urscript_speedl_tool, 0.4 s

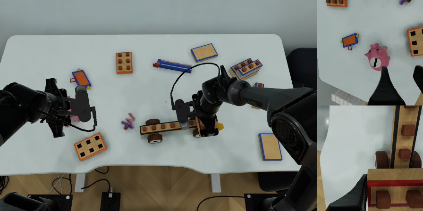R 150 767 284, 1 100 -1, -15 1 99, 95. L -247 622 262, 2 94 35, 17 34 -92, 42. Camera 854, 1 92 40, 100 -1 0

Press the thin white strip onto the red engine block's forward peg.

speedl(in_tool([-0.001, 0.003, 0.007, 0.00, 0.02, 0.01]), a=5) # right
rq_move(116) # right
speedl(in_tool([0.000, 0.000, 0.000, 0.00, 0.00, 0.00]), a=5) # left
rq_move(148) # left
